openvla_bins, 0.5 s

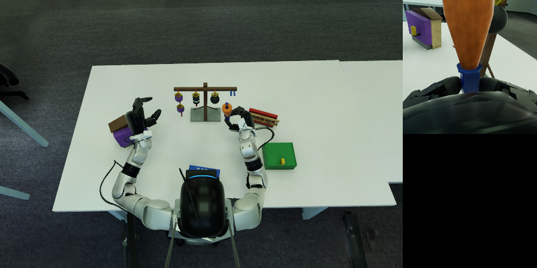R 112 -67 1000, -86 -24 45, 39 -87 30, 19, tips -28 74 127, -28 100 122, -56 44 53. L -175 -108 883, 76 -61 21, -43 -72 -55, 46, tips 26 55 123, 31 114 125, 53 41 49. Camera 995, -2 -48 -88

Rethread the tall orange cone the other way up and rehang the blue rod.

104 132 112 173 181 144 1 128 128 128 128 128 128 128 128 128 145 143 142 122 185 173 137 128 128 128 128 128 128 128 128 128
